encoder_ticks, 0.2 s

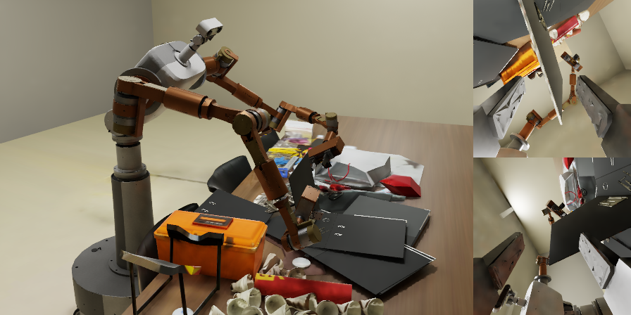R joints 37 66 -95 -49 91 -99 139, 815 -295 240, 3 100 0, -30 1 -95, 48. L joints -4 53 -39 -71 -132 54 -62, 779 130 198, -6 -98 -21, 83 -17 54, 42. Base. Camera 1024 -1719 902, -28 90 -34, 95 30 0
2469,2795,969,1488,3086,918,3626,48,2008,2648,1599,1241,542,2659,1340,42,0,0,2048

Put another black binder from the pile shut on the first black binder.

2470,2795,969,1488,3086,918,3626,48,2029,2669,1574,1278,522,2679,1350,42,0,0,2048
